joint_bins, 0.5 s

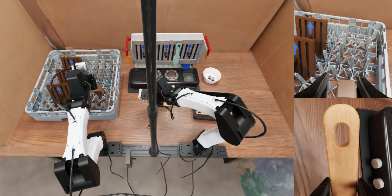R joints 44 81 47 -21 -1 -47, 259 0 127, 44 42 -80, 89 -8 45, 26. L joints 13 46 38 -17 0 0, 300 321 261, 88 20 -42, 22 -97 0, 30. Camera -196 12 880, 52 1 -86, 1 -100 -1

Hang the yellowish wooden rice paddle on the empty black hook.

124 105 108 177 144 168 0 128 128 128 128 128 128 85
